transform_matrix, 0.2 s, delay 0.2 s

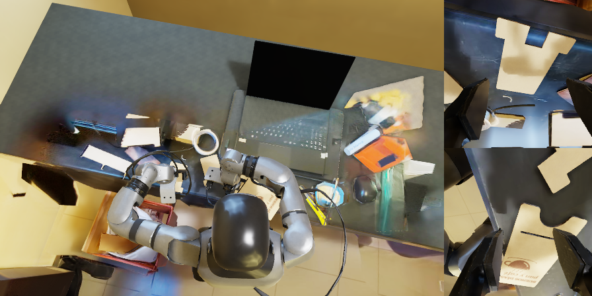R 210 14 38, -3 -7 -100, 95 -33 -1, 51. L 244 226 45, 19 0 -98, -2 100 -1, 80. Camera -15 44 1107, 33 1 -94, 2 -100 0
right matrix: 0.324 0.946 -0.031 0.210 0.943 -0.326 -0.069 0.014 -0.075 -0.006 -0.997 0.038; gripper: 0.051
left matrix: -0.982 -0.025 0.188 0.244 -0.025 1.000 -0.002 0.226 -0.188 -0.007 -0.982 0.045; gripper: 0.080

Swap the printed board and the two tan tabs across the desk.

right matrix: 0.331 0.943 -0.022 0.217 0.942 -0.332 -0.056 0.017 -0.060 -0.002 -0.998 0.044; gripper: 0.050
left matrix: -0.916 0.232 0.326 0.247 0.219 0.973 -0.077 0.228 -0.335 0.001 -0.942 0.044
